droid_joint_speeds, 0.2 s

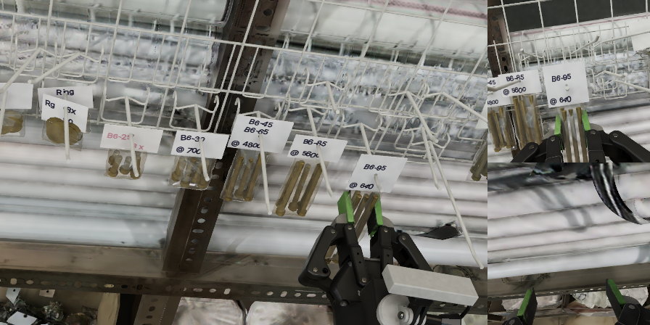R joints -6 -70 -43 -172 -13 157 -32, 352 -542 679, 82 2 -57, 1 -100 -2, 88. L joints 14 -67 -74 -130 52 145 -111, 292 -169 829, 98 -3 20, -3 -100 -1, 25. Camera -273 186 1454, 68 -26 -69, -12 -96 25

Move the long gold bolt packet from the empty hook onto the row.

[0.00, 0.00, 0.00, 0.00, 0.00, 0.00, 0.00, 0.00, 0.12, 0.00, -0.01, 0.02, 0.05, 0.09, -0.06, 1.00]
